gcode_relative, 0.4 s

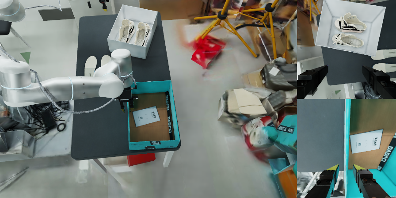R 853 -354 158, 1 -43 -90, 100 1 0, 33. L 733 398 295, 0 5 -100, -14 -99 -5, 84. Camera 937 -920 1392, 3 46 -89, 100 -7 0

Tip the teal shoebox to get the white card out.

T1 G91 G1 X-0.2 Y-1.1 Z-21.0 A0.0 B0.1 C0.2 S32.4
T2 G91 G1 X0.0 Y0.0 Z0.0 A0.0 B0.0 C0.0 S84.4
